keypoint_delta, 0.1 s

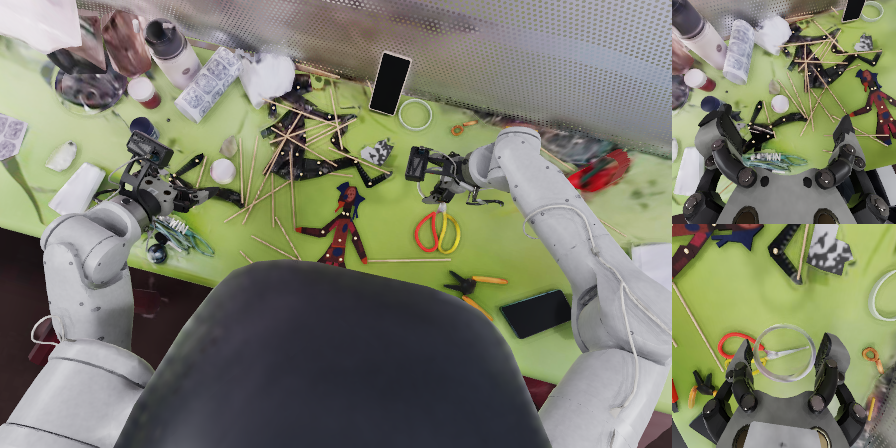R 218 886 271, -41 90 11, 25 0 97, 91. L -291 750 251, 37 61 70, 88 2 -48, 121. Camera 960, 0 98 19, 100 0 0

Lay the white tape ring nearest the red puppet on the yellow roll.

R522499479501500530504500486
